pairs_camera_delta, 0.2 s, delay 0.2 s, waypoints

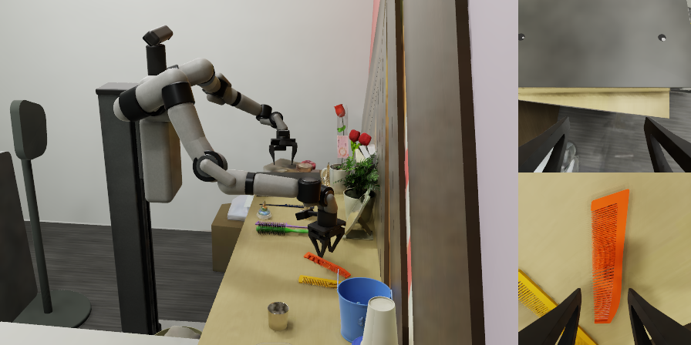R 197 232 1678, 0 94 34, 74 -23 64, 44. L 98 -44 2329, -1 94 -33, -100 -1 2, 69. Camera 841, 0 -94 -34

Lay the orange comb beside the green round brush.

R: position x=-1 y=+13 z=+12 rotation rx=+0.1 ry=-0.1 rz=+0.3 grip=+14 | L: position x=+0 y=+0 z=+0 rotation rx=-0.1 ry=+0.7 rz=+0.5 grip=+1
